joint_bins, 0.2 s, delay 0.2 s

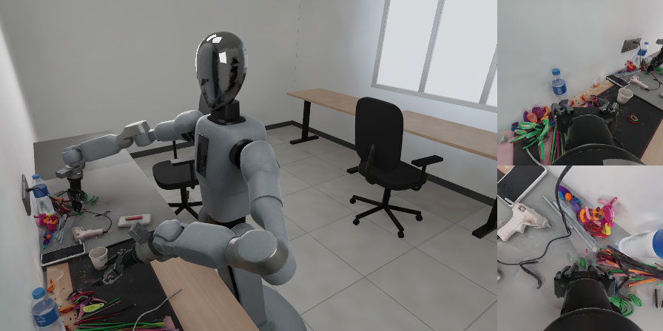R joints -9 30 -35 33 9 -20 -66, 474 -696 24, 15 3 -99, 56 -83 6, 22. L joints 5 -31 64 -121 -80 13 -31, 495 24 174, 67 -53 -53, -62 -78 0, 90. Camera 549 940 927, -52 -74 -42, -82 57 0

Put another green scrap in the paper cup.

128 130 128 125 128 129 129 57 128 128 128 128 128 128 128 225
